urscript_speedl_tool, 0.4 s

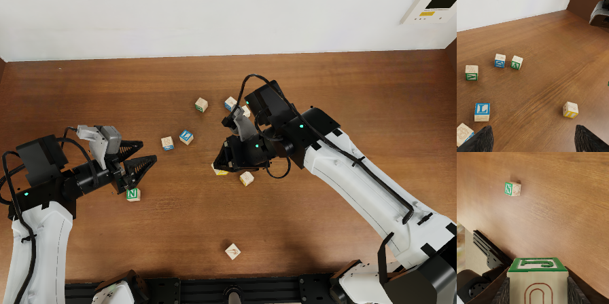R -9 572 200, -67 74 -5, 71 66 23, 30. L -181 559 223, 74 35 57, 67 -28 -69, 60. Camera 787, 1 93 37, 100 -1 0

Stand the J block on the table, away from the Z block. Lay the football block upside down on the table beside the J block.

speedl(in_tool([-0.001, 0.069, 0.103, -0.40, 0.05, -0.49]), a=5) # right
rq_move(206) # right
speedl(in_tool([-0.068, -0.097, 0.078, -0.07, -0.65, 0.37]), a=5) # left
rq_move(102) # left
